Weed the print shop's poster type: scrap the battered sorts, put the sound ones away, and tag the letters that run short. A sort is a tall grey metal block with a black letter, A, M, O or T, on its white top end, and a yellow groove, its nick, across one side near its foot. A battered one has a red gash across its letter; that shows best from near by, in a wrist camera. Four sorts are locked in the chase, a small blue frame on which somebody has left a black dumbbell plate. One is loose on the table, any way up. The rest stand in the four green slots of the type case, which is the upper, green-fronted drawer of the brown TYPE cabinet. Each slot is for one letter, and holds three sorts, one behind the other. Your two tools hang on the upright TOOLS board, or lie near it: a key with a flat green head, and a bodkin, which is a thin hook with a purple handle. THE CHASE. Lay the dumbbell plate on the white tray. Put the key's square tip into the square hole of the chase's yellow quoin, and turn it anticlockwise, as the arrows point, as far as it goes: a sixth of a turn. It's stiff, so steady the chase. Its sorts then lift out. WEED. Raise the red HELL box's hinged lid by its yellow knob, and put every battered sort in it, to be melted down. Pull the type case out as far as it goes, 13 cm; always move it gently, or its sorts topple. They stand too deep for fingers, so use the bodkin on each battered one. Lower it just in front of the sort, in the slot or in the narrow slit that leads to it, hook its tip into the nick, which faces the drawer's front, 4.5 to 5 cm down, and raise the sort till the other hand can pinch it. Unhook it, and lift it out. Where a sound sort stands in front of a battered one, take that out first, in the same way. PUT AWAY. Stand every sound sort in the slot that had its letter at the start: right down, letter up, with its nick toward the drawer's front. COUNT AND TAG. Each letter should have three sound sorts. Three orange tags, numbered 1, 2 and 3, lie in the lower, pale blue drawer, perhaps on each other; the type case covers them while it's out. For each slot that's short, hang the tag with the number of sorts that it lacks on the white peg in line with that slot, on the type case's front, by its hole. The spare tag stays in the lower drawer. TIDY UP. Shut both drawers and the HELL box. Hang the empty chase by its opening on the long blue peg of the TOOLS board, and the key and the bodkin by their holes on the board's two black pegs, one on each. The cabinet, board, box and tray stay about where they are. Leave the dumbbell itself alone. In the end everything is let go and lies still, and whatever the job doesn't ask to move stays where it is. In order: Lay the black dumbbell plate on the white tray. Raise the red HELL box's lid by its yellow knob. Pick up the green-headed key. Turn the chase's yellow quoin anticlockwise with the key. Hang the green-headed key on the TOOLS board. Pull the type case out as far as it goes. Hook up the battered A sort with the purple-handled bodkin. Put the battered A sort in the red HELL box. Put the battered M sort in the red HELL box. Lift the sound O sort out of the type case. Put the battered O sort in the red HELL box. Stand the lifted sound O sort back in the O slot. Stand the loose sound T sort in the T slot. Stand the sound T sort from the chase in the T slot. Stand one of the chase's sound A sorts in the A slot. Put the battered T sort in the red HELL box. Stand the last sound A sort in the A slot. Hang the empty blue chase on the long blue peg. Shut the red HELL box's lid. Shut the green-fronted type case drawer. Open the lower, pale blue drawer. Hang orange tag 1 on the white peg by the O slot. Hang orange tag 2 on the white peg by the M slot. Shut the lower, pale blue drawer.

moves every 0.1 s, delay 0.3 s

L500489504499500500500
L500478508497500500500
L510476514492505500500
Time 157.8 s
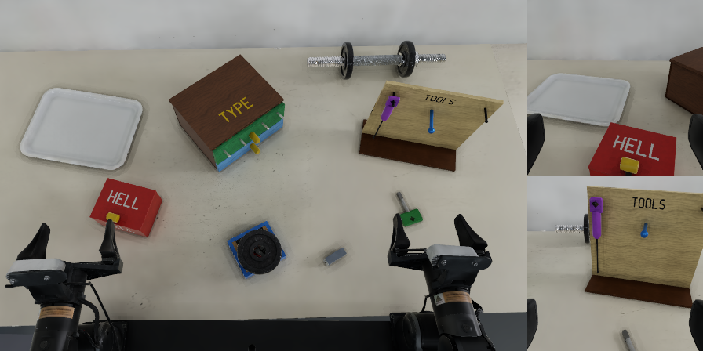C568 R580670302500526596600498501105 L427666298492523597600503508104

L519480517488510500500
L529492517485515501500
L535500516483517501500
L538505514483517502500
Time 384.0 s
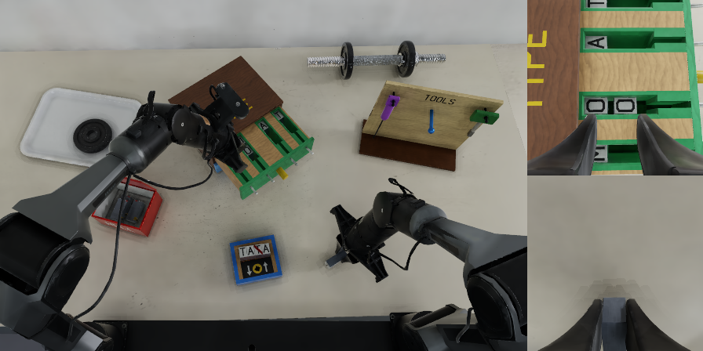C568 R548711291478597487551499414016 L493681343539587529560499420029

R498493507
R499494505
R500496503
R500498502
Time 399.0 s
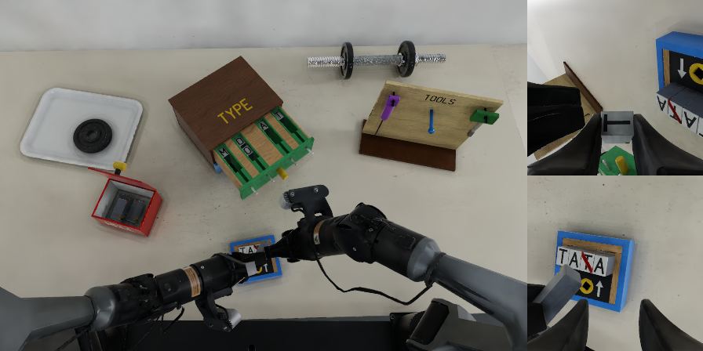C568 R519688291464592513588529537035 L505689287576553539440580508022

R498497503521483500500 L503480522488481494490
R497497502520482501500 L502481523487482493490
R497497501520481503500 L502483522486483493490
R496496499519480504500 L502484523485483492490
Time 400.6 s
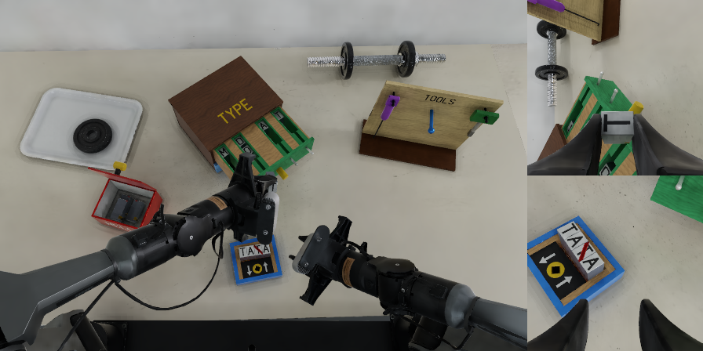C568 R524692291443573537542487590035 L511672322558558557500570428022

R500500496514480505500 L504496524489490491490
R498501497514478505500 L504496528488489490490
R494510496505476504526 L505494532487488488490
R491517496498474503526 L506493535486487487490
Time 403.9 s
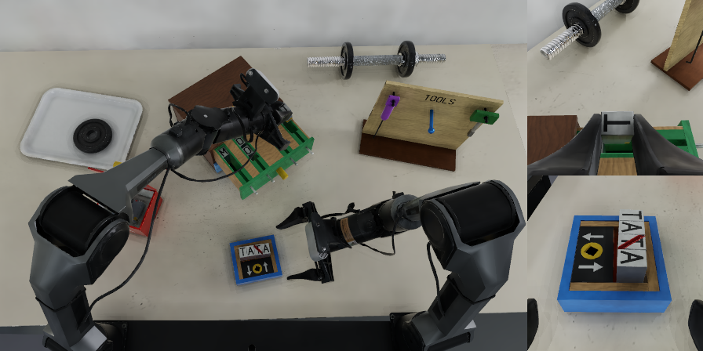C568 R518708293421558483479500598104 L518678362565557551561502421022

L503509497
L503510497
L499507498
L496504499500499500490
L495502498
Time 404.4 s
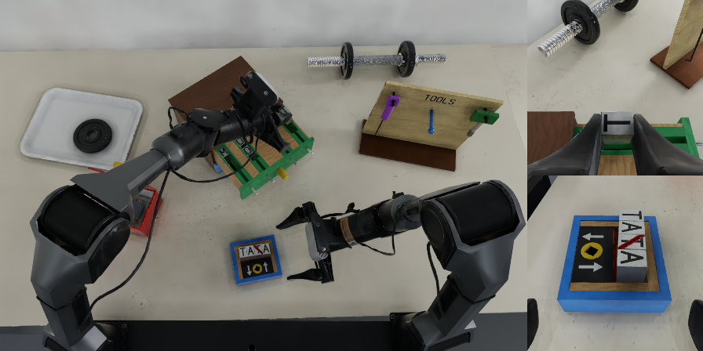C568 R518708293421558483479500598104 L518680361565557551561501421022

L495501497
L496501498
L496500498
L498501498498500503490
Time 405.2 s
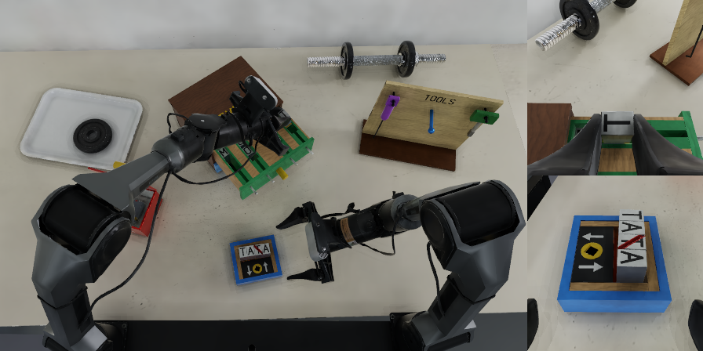C568 R518708293421558483479500598104 L518682360565558550561500421022

L502503502495499509490
L503503502495500509490
L503503503495500509490
L503505501497500506490
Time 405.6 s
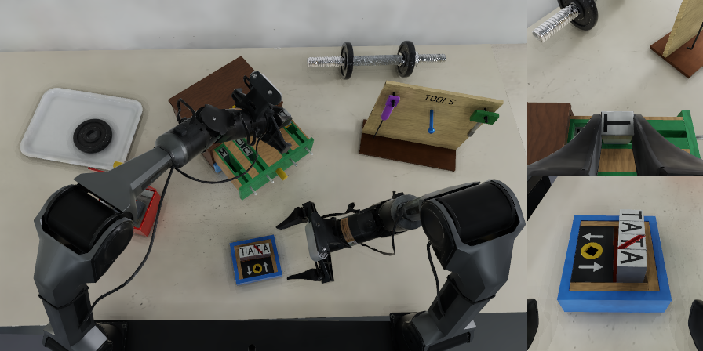C568 R518708293421558483479500598104 L519682361560566546561500421022

L502507500499500503490
L501505499
L501504500
L501503500
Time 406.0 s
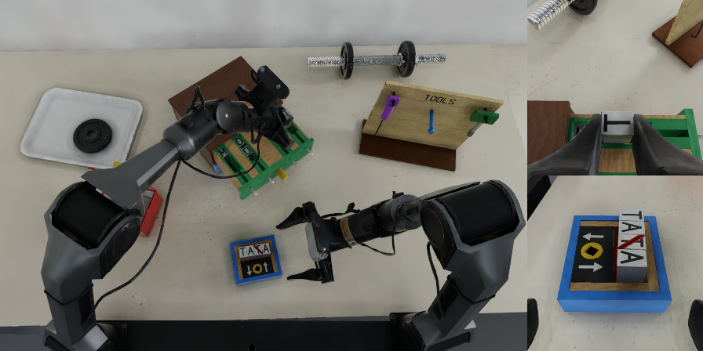C568 R518708293421558483479500598104 L519683361556571543561500421022

L501503500
L501503500
L501503500
L501503500
L501501500
hold
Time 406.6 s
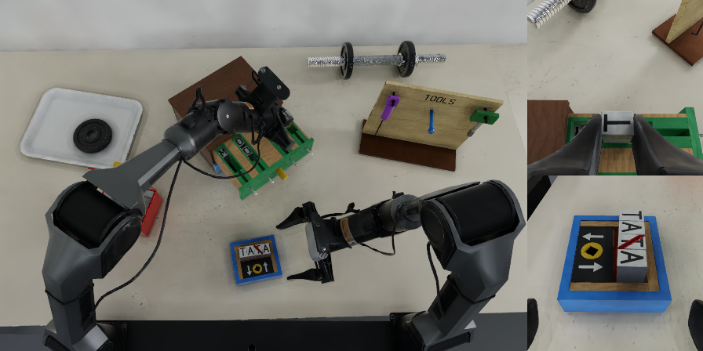C568 R518708293421558483479500598104 L519684361556571543561500421022

hold
hold
R493505498 L500499500500500500508
R486509497
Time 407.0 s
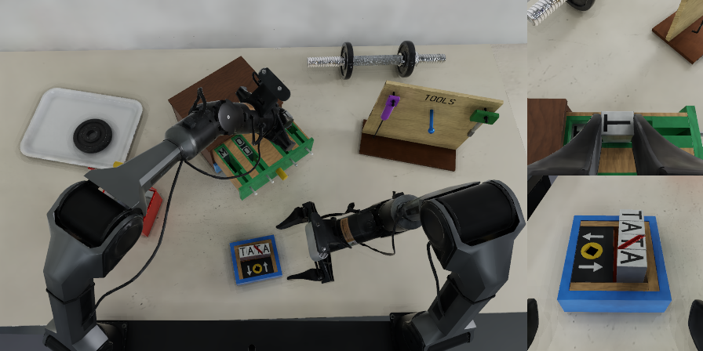C568 R518708293421558483479500598104 L519684361556571543561500421022

R481513496
R480514498501500500500
R484512500 L498502503
R488510501 L496505505
R493506502 L495507506
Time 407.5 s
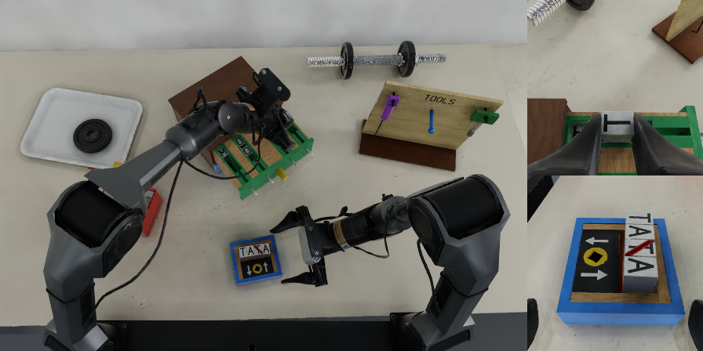C568 R513712290421558481478501597104 L519684361556571543561500421022

R496504502 L495509507
R498502501 L494507507
R499502501 L494505507
R500502501500501499472 L495502506
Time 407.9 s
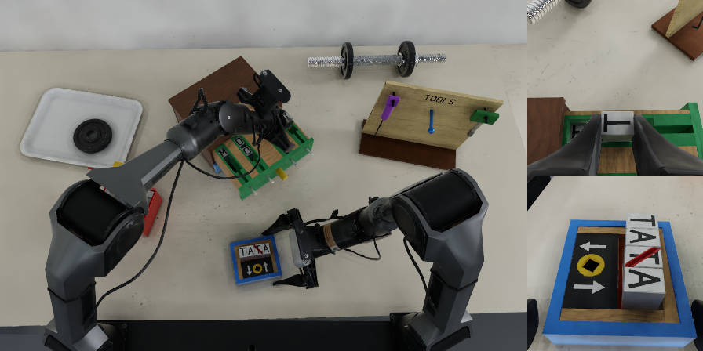C568 R510714290420558481477500597104 L519686361556572542559501420022

R500502501500501499472 L496501505
R500502501500501500485 L496500505
R500502500500500500489 L496500504
R500501500500500499489 L496500504
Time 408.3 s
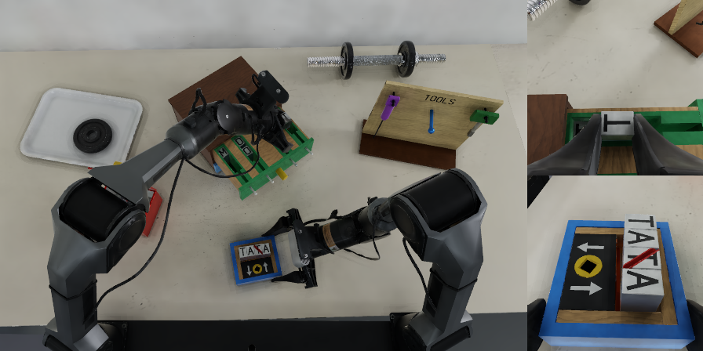C568 R510714291420558482478500598088 L519687362556572542559501419022

R501501500500500499489 L497500504
L497500503
L497500503
L498500503
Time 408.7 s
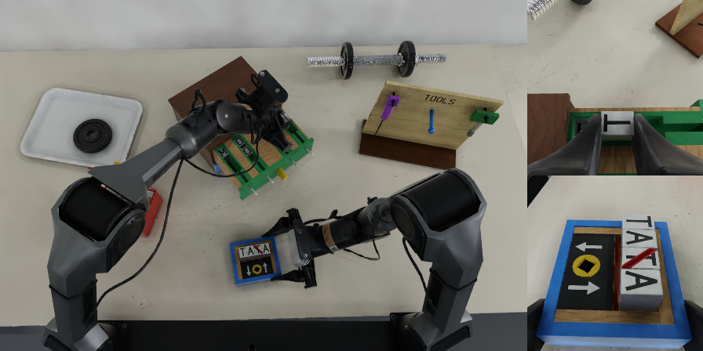C568 R510714291420557482478500598088 L518687362556571542560500420022

L498500502
L498499502
L498500502
L499500502
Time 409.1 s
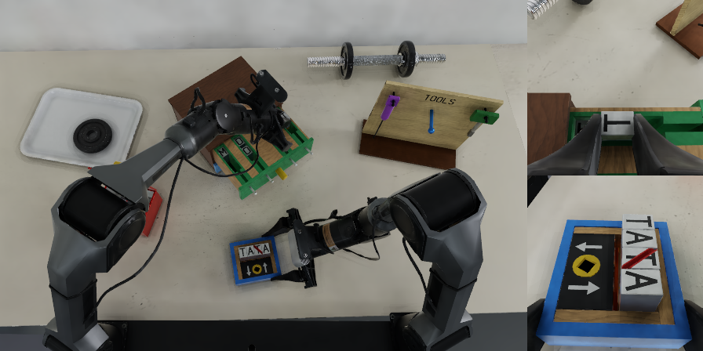C568 R510714291420557482478500598088 L518688362556571542560499420022

hold
R502504500501500499490
R503507500501500497490
R504507500501500497490
R505510501501500496490
R506512501501500495490
R506512501501500495490
R506512501501500495490
R506512501501500495490
R506512501501500495490
R506512501501500495490
R506512501501500495490
R506512501501500495490
R506512501501500495490
R506512501501500495490
R506512501501500495490
R506512501501500495490
R506512501501500495490
R506512501501500495490
R506512501501500495490
R506512501501500495490 L500499500499500500514
R506512501501500495490 L500499499499500500507
R506512501501500495490 L501500498
R506512501501500495490 L504501495
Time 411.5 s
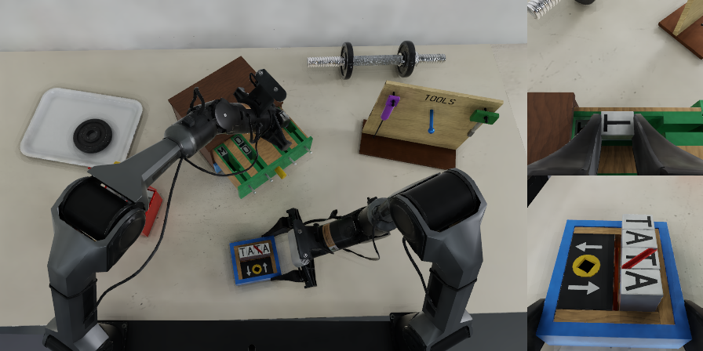C568 R510714291420557482478500598088 L517688363556571543561500420027

R506512501501500495490 L504500495
R506512501501500495490 L503500496
R506512501501500495490 L503500496
R506512501501500495490 L503500497
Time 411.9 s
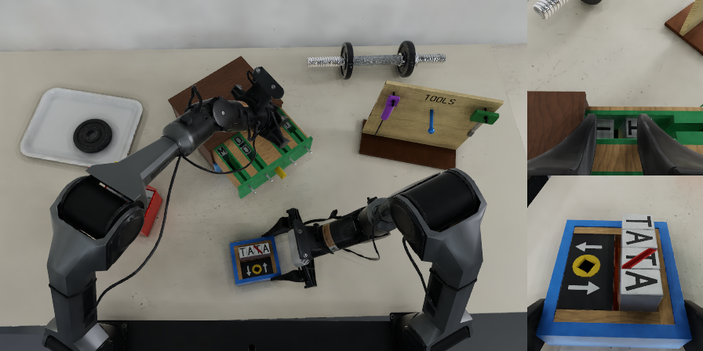C568 R510714291420557482478500598088 L516688364555572543561500421029

R506512501501500495490 L502500498
R506512501501500495490
R506512501501500495490
R506512501501500495490 L494492496
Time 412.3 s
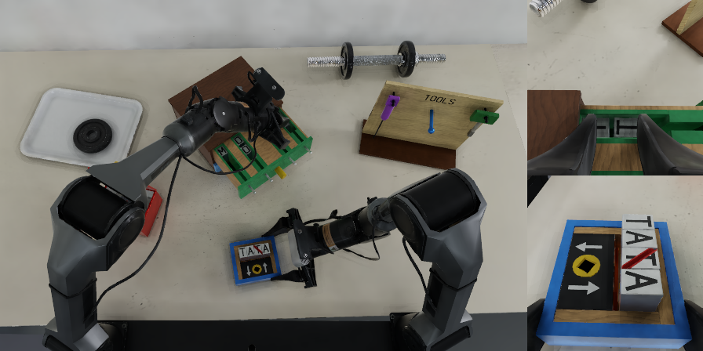C568 R510714291420557482478500598088 L517688363555572542561500421029

R506512501501500495490 L488485492
R506512501501500495490 L479480483499501501500
R506512501501500495490 L474477477
R506512501501500495490 L478484484500501502500
R506512501501500495490 L478489480500502503500
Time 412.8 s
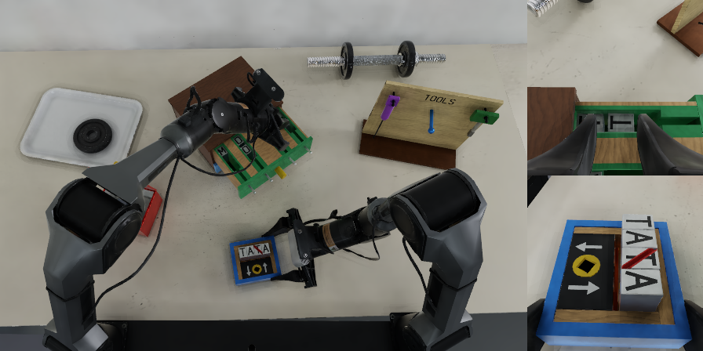C568 R510714291420557482478500598088 L515684360556572541560499420029

R506512501501500495490 L476492473499504504500
R506512501501500495490 L474492469499505505500
R506512501501500495490 L474494466499506505500
R506512501501500495490 L475497464500506505500
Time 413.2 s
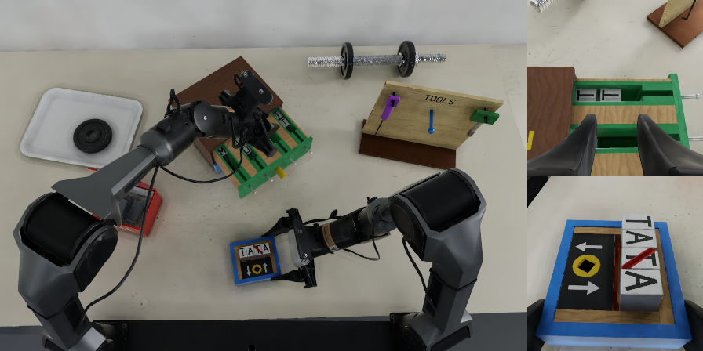C568 R510714291420557482478500598088 L509679352556573539559498419029

R506512501501500495490 L476499464500506505500
R506512501501500495490 L479503463499507506500
R506512501501500495490 L481507462499508506500
R506512501501500495490 L482509461499508506500
